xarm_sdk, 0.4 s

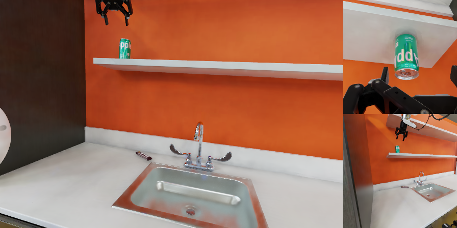R 673 147 656, 51 11 -85, -21 98 0, 88. Camera -78 -329 401, 95 25 -16, 26 -96 6
arm.set_servo_cartesian([672.6, 146.8, 656.1, 179.9, 31.6, -168.0])
arm.set_gripper_position(850)

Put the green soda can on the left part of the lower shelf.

arm.set_servo_cartesian([673.7, 147.1, 658.1, 179.8, 31.7, -168.0])
arm.set_gripper_position(847)
